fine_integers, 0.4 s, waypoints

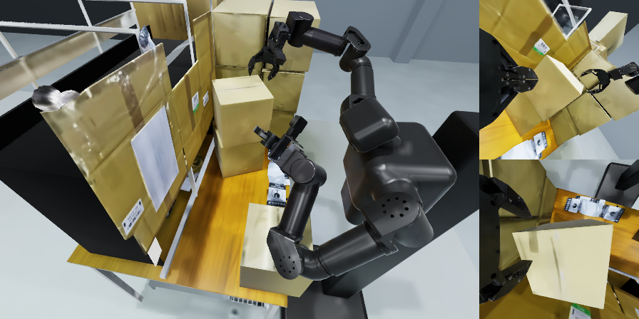R 443 -542 517, 36 -6 -93, 88 34 32, 103. L 405 -183 472, 53 -82 -24, -70 -26 -67, 0. Camera 361 552 1041, 11 -69 -72, -99 -16 1
44267,-54235,51657,16143,22843,2330,10300,40506,-18319,47179,15123,-18151,18374,0

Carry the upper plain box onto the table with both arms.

49148,-59905,50790,15594,22697,1791,10300,41216,-25350,47283,15020,-17754,18909,0
